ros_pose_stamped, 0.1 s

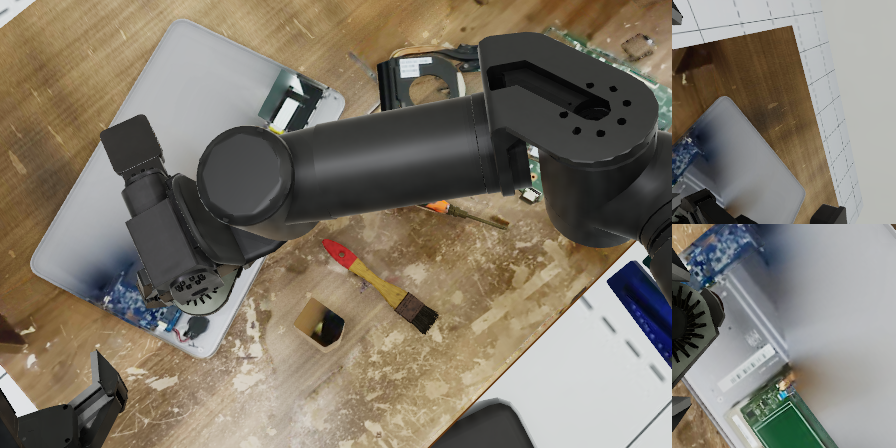R 401 75 56, -1 0 -100, 1 -100 0, 82. L 362 237 170, 80 -8 -59, -12 -99 -2, 107. Camera 198 17 944, 21 -10 -97, -43 -90 0
right_pose: {position: {x: 0.4013, y: 0.0748, z: 0.0560}, orientation: {x: -1.000, y: -0.006, z: 0.003, w: 0.002}}
right_gripper: {position: 0.0820}
left_pose: {position: {x: 0.3621, y: 0.2370, z: 0.1696}, orientation: {x: 0.890, y: -0.056, z: 0.453, w: 0.018}}
left_gripper: {position: 0.1066}

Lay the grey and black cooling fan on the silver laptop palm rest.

right_pose: {position: {x: 0.4039, y: 0.0756, z: 0.0364}, orientation: {x: -1.000, y: -0.007, z: 0.002, w: -0.002}}
right_gripper: {position: 0.0690}
